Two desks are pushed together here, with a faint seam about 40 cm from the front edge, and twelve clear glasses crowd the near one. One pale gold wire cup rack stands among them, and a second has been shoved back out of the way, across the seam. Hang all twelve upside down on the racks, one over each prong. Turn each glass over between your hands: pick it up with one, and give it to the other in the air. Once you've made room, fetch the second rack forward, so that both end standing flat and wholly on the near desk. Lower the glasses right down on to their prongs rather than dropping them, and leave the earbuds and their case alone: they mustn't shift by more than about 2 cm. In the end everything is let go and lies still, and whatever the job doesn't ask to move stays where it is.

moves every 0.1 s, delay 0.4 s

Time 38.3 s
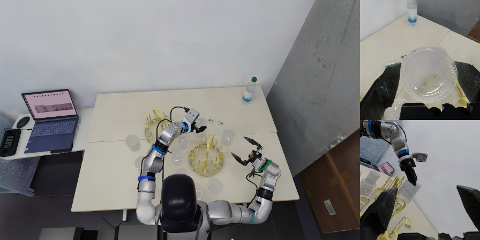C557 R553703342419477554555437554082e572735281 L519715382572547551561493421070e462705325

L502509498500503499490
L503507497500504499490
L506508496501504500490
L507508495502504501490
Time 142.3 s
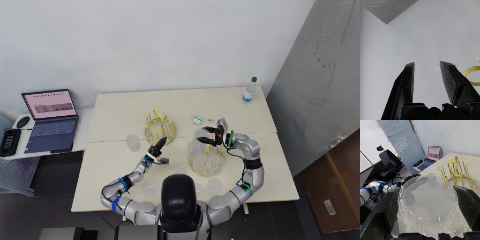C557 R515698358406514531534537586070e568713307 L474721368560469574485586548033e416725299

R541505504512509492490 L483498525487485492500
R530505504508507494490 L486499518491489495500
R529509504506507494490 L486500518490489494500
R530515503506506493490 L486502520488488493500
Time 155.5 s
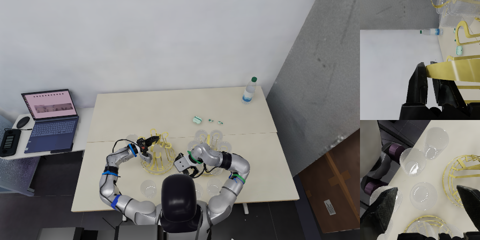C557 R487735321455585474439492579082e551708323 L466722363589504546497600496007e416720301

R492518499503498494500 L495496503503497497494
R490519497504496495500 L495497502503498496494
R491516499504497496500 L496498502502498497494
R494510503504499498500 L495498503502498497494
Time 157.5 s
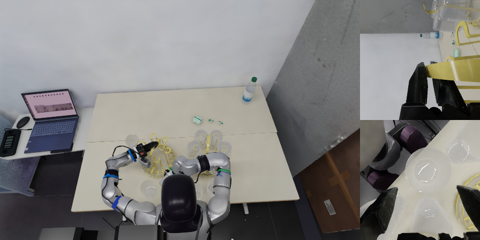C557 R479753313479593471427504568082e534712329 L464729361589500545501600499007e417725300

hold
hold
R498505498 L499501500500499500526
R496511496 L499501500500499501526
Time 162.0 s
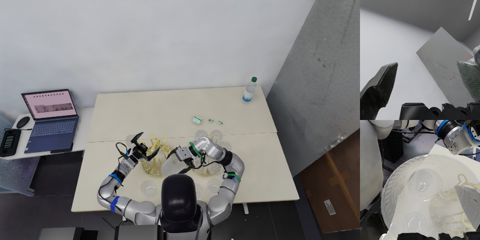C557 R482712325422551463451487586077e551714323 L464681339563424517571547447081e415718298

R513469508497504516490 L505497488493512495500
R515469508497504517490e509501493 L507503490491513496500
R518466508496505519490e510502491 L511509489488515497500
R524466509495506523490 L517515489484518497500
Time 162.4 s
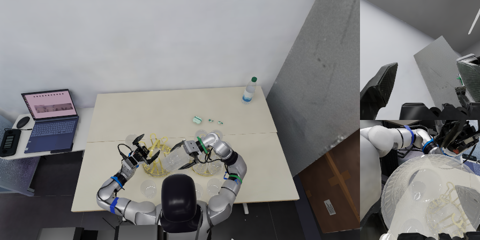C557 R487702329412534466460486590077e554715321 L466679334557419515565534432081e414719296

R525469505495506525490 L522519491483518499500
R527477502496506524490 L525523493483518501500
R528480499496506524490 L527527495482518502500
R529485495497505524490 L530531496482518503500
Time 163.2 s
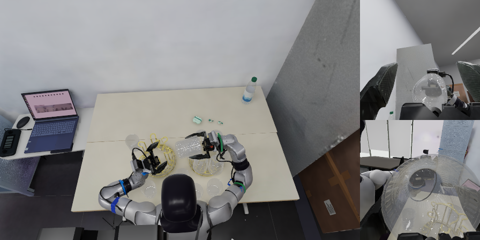C557 R502691336403486482483490598077e561728312 L477686329557420519536504407081e415724298

R519494490500503514490 L522523496489510505500
R518499489499503514490 L522520495490510504500
R517502491497503513490 L521520495490510503500
R513499490499503511490 L519518497491509504500
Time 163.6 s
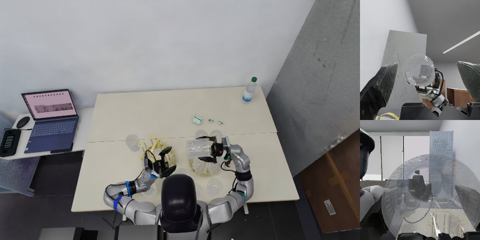C557 R512692335408461493494496600077e563739303 L487697329565428523519485403081e418729300

R511499491500502509490 L517516497492508504500
R509501491499501508490 L516514496493507504500
R507500492500501507490 L514512496494506503500
R504498493501500505490 L509508497496504502500
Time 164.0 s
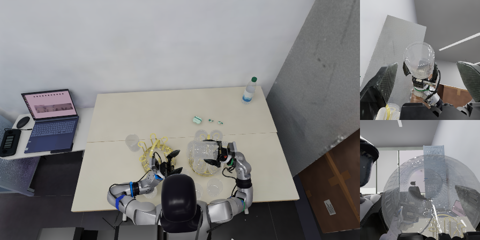C557 R518694334414449500500501600077e562745296 L493702328570432524510476404081e420733302

R503498494501500504490 L508504498498503501500
R503499494501499503490 L508501498
R504500494500499504490 L509499498
R504500494500499504490 L509499498
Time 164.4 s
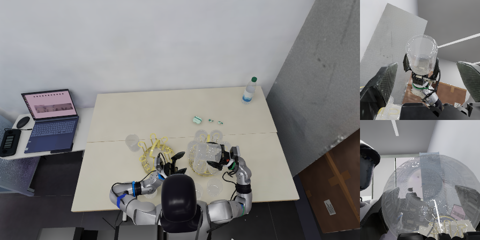C557 R520696333418443505503504600077e561748291 L498705328573436524505469405081e422734303

R504500494500500505490 L510499498499502501500
R502498494501499504490 L507500497
R500497494502499502490 L504500497
R499496495 L502501496
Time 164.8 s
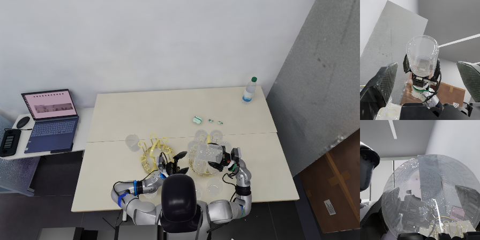C557 R522697333419441508505506600077e560749289 L500704329573436525504468405081e424735305

R500496496 L502500496
R500497496 L502500496
R500497496 L502500496
R500497497 L501501496
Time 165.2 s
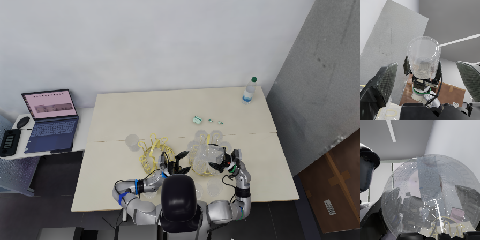C557 R522697332421440509506507600077e560750288 L501704329574437525504467406081e425735306

R499498498 L501501497
L501501498
hold
hold
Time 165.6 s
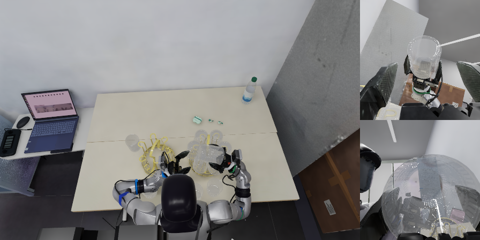C557 R523697331421439508505506600077e560750288 L502704329574437525504467406081e425735306

hold
hold
L503497501
L506494503
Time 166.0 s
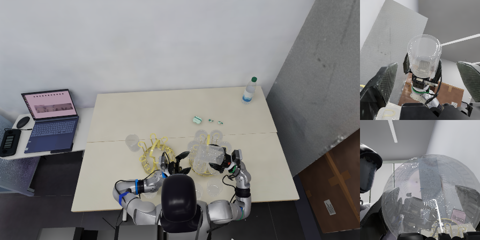C557 R522697331421439507505506600077e560750288 L502704329574437524503467406081e425735306

L511488505
L514484507
L517481509
L518482510
L517483510
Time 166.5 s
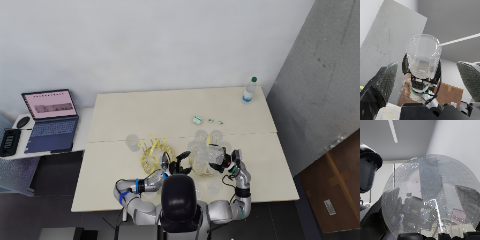C557 R522696331421439507505505600077e560750288 L504703328574437523502468405081e427734309

L516485510
L512487508
L509490507
L504493506
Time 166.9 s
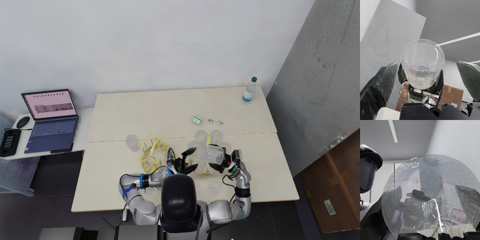C557 R522696331421439507504505600077e560750288 L511696330575437522502469405081e432733314

L502495505
L500496504499499499474
L500496503499499499474
L500496502500500499484
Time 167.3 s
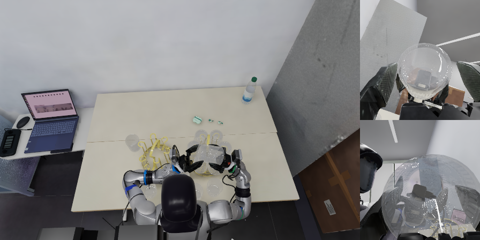C557 R522696331421439507504505600077e560750288 L514694332575438523502468405081e435731317

L499496502500500499485
L499496502500500499485
L499496501500499499485
L499497501
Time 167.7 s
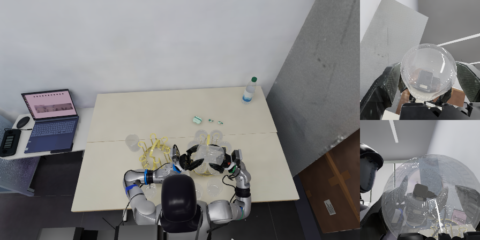C557 R522696331421439506504505600077e560750288 L515694332575438524503468405071e436731317

L499497501
L499498501
L499498501
L499498501
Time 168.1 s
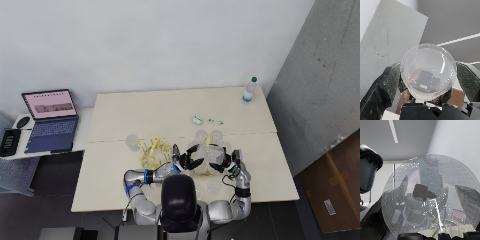C557 R523696331422438507505505600077e560750288 L515693333575438524503467406071e436731317

L499498501
L499498501
hold
R500501499500499500514
R500501499500499500506
R500501499500499500505
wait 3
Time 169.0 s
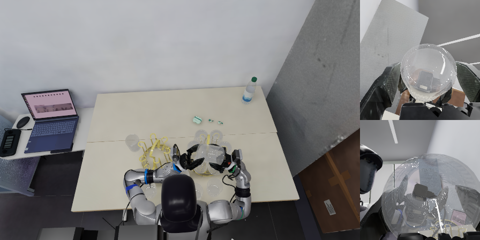C557 R522696331421439506504505600082e560750288 L515693333574438525503466406071e436731318

hold
hold
R504504500
R508507500
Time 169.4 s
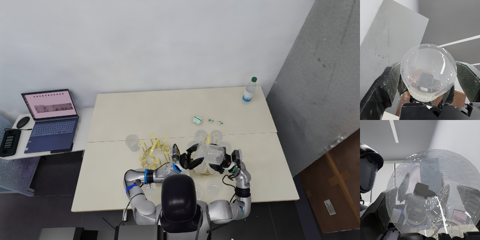C557 R522696331421439506504505600082e560750288 L515692333574437525503467406071e436731318

R517514498
R524518497
R521517498
R515513499
R511510499 L495503505501499503490
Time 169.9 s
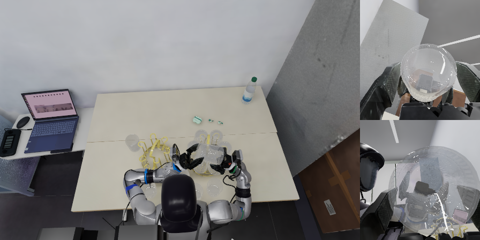C557 R525699331421439506503506600082e560750286 L514692333574437524503467406071e436731318

R511510499 L490504511502497506490
R512509499 L484505520503494509490
R513507497 L481505526503492511490
R514503498500503499500 L481507528505492514490
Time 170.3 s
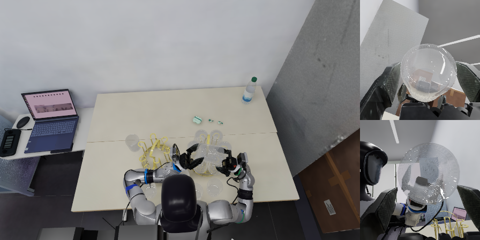C557 R531704330421438506503506600082e560750284 L514693333574438524504468405071e435730317

R514499498499504497500 L480508532505491515490
R510497498499503498500 L486506524503493511490
R508493498499503498500 L486507525502493511490
R507490499499504497500 L484508528503493513490e491493492
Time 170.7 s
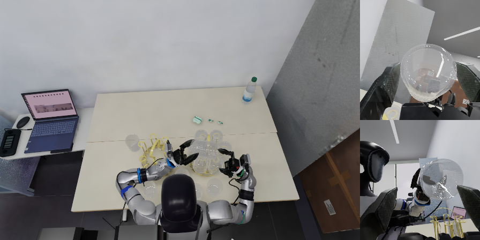C557 R535707330422438507504506600082e561750283 L507695341580448529517473405071e428725314

R506491499499503497500 L484506526502493512490e493495493
R504490499499503497500 L482506528501493512490
R503488499499503497500 L481507529502493514490
R502489499500503497500 L481507529501493512490
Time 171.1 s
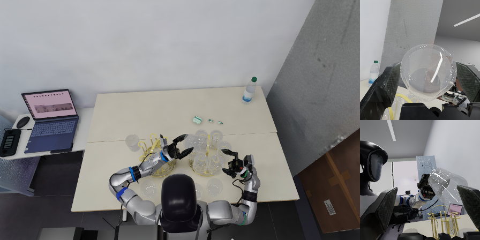C557 R538706330419442511508507599082e563748281 L502699350585460534529481406071e423719311

R502489499500503498500 L479507530500493512490
R502490499499503498500 L477509531499493514490
R502490499499503497500 L477509530499493513490
R501490499500502498500 L474509530498492513490e501496501
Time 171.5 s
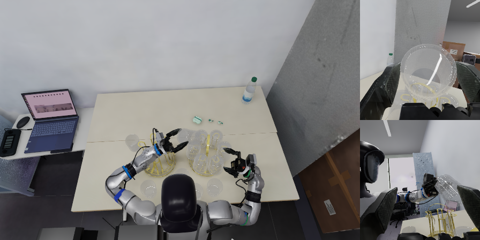C557 R538703330417446514511508599082e565745280 L495702359587473541539488409071e421716309

R501490499500502498500 L472509531497492515490e502496502
R501492499 L473504529498492513490
R501492499500502498500 L471502528497492513490
R502492500500503498500 L470502528496493514490
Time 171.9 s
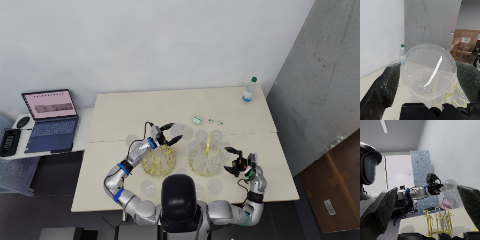C557 R539701330416449517514509599082e567743280 L489705367588488546545492411071e421713309

R501492499 L473503525497493512490
R501494499 L469509525493492514490
R501496499 L465508524492491515490
R501498499 L471505520493492512490
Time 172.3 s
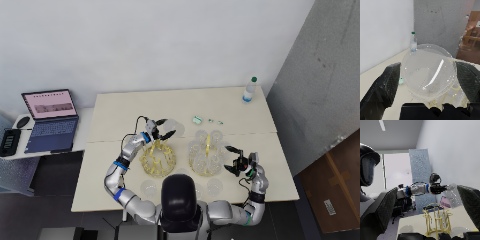C557 R539699330415451519516509598082e568742280 L480707376585505553553498415071e423710310

R501498499 L467507516492491512490
R501498499 L469506512491492512490
R501498499 L472504510492493511490
L474505506491494509490
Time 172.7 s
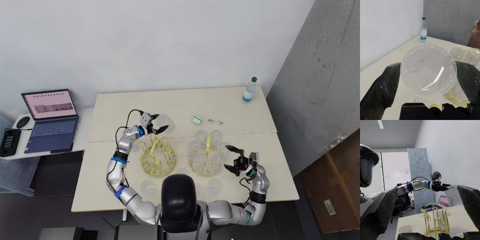C557 R539698330415451520517509598082e568741280 L470709384578522558559500420071e426705313

L474506503491494509490
L478504502492494508490
L481503501493495506490
L485505499495496505490
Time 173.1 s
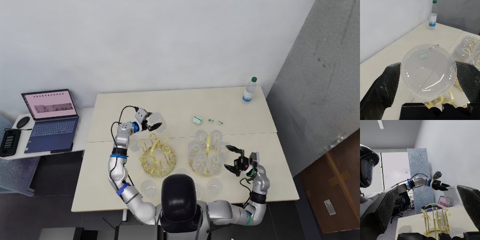C557 R539697330415451520518509598082e568741280 L463711386572537559564500423071e430701314

L488505498496497504490
L491505497497498503490
L495505497498498502490
L497505497
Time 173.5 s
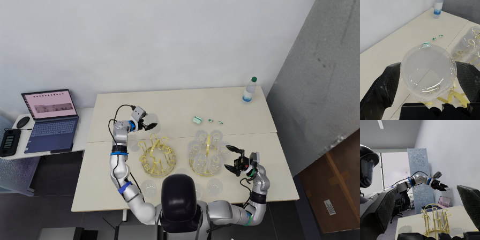C557 R539697330415451520518509598082e568741280 L457712386566547558567499425071e432698315

L498507497
L499504498
hold
L499498500
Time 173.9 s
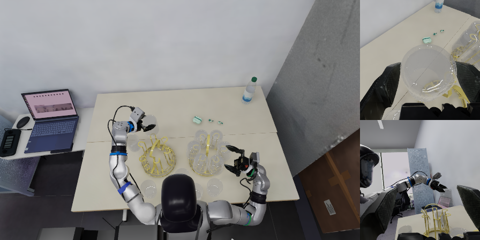C557 R539697330415451520518509598082e568741280 L456714385564550558567500426071e431698315

L498498501
L498498501
L498498501
hold
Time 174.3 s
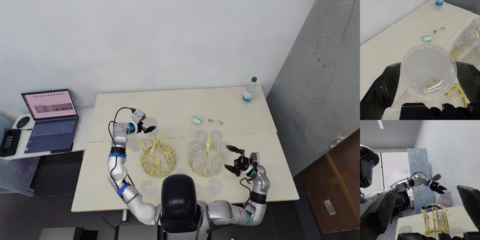C557 R539697330415451520518509598082e569741280 L456716384564551558567500426071e430699314

hold
hold
hold
hold
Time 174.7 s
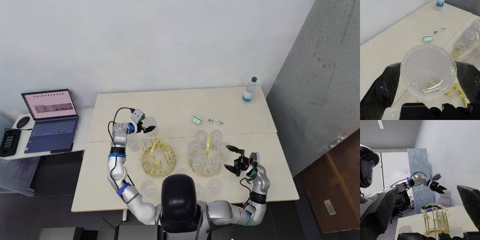C557 R539697330415451520518509598082e569741280 L456715384564550558568498427071e429699314

hold
hold
L499504498501502500490
L498507496502504500490
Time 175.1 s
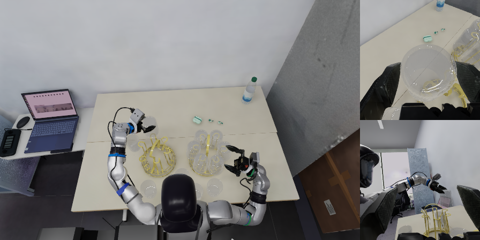C557 R539697330415451520518509598082e569741280 L456715384564550558568499427071e429699314

L500511497502505500490
L500512498501505500490
L502513497501505500490
L502514495501506500490
L501516495501506501490
L502515496502506501490
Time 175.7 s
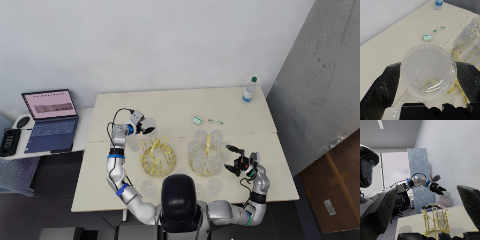C557 R539697330415451520518509598082e569741280 L455718384566550557565500424071e428701313

L502518497502507501490
L501521497502508502490
L500523499502506502490
L499524500501503503490
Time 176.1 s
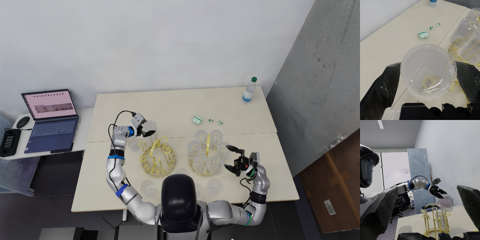C557 R539697330415451520518509598082e569741280 L456723382569550552560501420071e427704313

L499524500
L500523500
L500516500
L501513500
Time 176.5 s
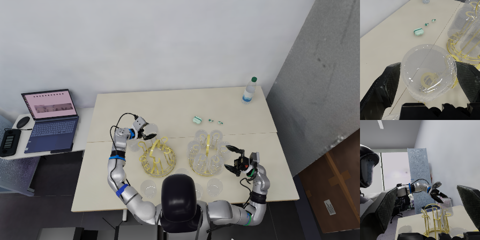C557 R539697330415451520518509598082e569741280 L456731381573550548554502416071e427707314

L500512500
L499513500
L500512500
L500510500
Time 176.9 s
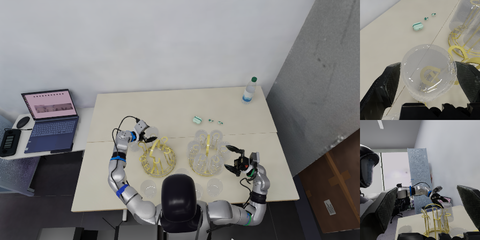C557 R539697330415451520518509598082e569741280 L457736381572551547553503416071e426710314

L498510500
L498509500
L499510500
L498507500
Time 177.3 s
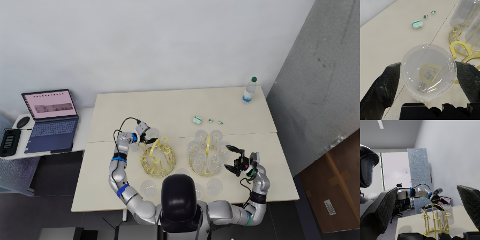C557 R539697330415451520518509598082e569741280 L457740381572551547553503415071e426712314

L499504500
L498502500
L498502500
L498502500
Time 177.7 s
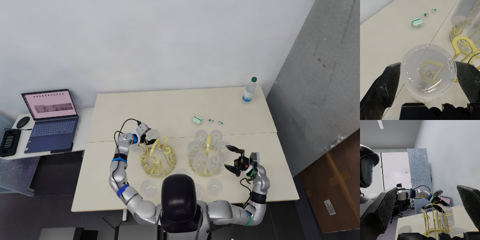C557 R539697330415451520518509598082e569741280 L457743381572551547553503415071e426713314

L499502500
L499502500
hold
hold
hold
